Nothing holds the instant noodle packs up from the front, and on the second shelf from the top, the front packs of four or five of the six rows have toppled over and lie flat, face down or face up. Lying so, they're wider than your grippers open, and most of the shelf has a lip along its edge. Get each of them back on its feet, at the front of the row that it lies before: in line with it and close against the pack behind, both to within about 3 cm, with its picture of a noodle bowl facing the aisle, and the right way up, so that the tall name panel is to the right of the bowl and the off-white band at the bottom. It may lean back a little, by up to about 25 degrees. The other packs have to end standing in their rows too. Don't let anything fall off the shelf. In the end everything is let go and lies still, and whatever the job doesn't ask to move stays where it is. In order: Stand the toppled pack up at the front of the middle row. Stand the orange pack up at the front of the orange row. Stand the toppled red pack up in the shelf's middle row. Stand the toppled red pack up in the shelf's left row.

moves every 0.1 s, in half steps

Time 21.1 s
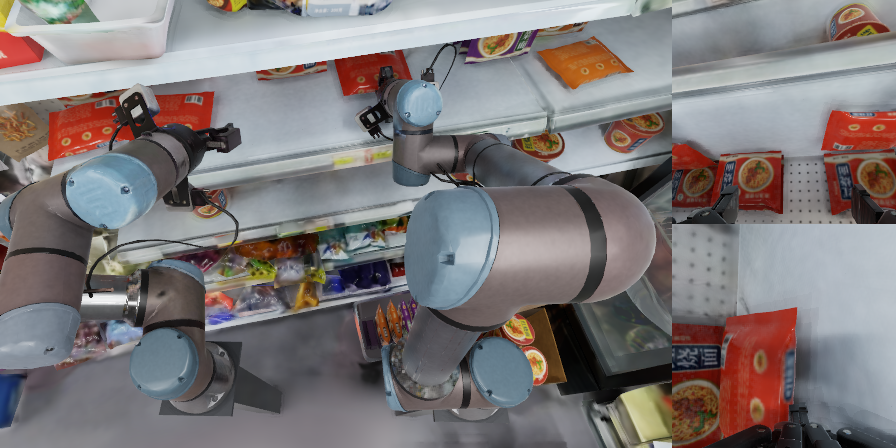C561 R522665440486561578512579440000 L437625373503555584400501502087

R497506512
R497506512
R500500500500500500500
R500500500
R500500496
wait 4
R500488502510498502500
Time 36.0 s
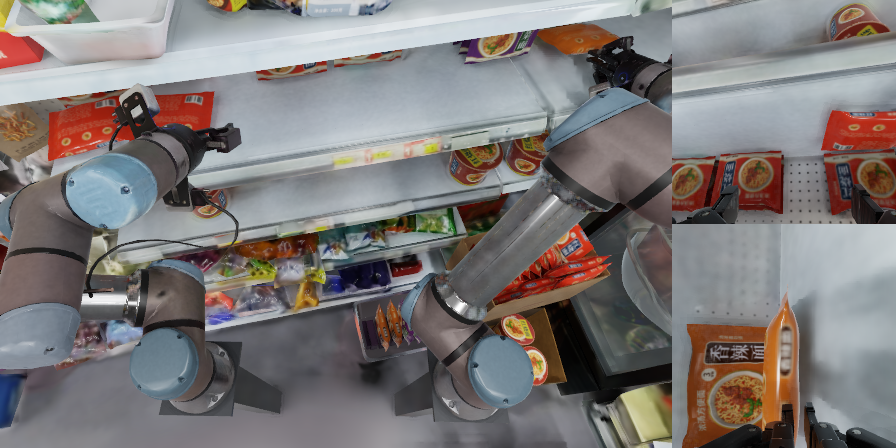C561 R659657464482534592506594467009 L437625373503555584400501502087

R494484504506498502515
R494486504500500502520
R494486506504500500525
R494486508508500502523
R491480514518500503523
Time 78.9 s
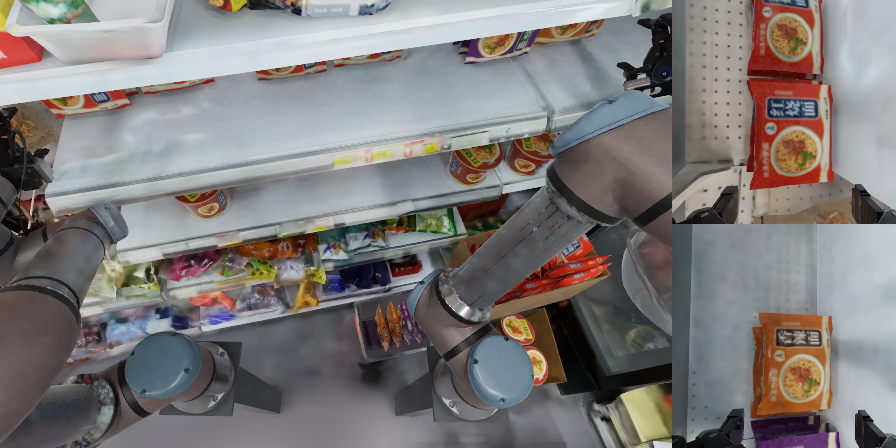C561 R661636447481524595504597476088 L342636384481524595504597476088

hold
hold
hold
hold
hold
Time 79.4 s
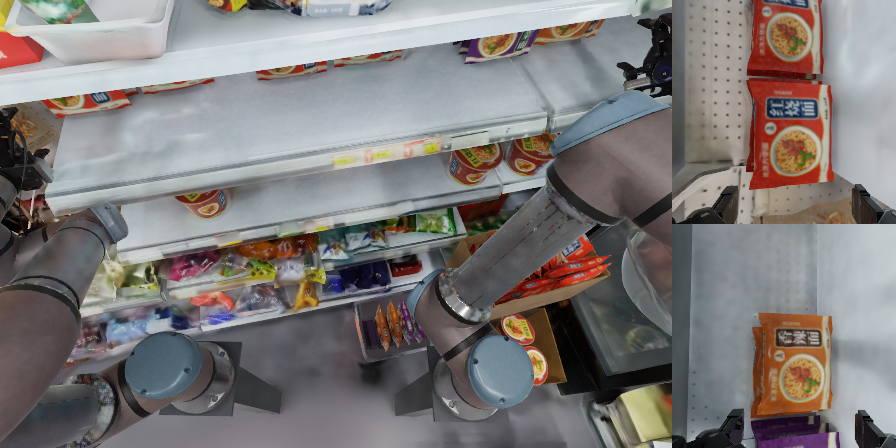C561 R661636447481524595504597476088 L342636384481524595504597476088

done
